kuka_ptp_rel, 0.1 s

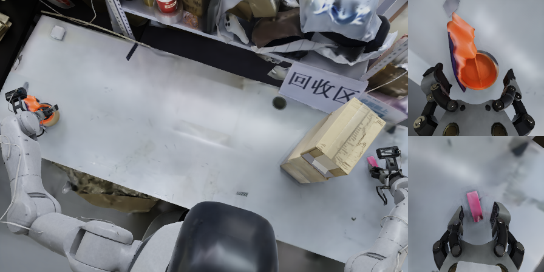R joints -34 -36 48 -37 -48 -43 30, 540 -573 31, 55 13 -82, 41 -90 13, 63. L joints 89 -29 -105 -54 25 2 -48, 319 792 49, 38 35 -86, 68 -74 0, 120. Camera 183 45 1206, 21 7 -98, 31 -95 0

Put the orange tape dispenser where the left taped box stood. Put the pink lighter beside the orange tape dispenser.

R: PTP_REL {A1 0.39, A2 -0.64, A3 -0.37, A4 1.24, A5 -0.73, A6 -0.19, A7 -0.83}
R: GRIP(63.2)
L: PTP_REL {A1 -1.22, A2 -0.36, A3 0.95, A4 1.25, A5 0.38, A6 -0.49, A7 0.44}
L: GRIP(120.4)
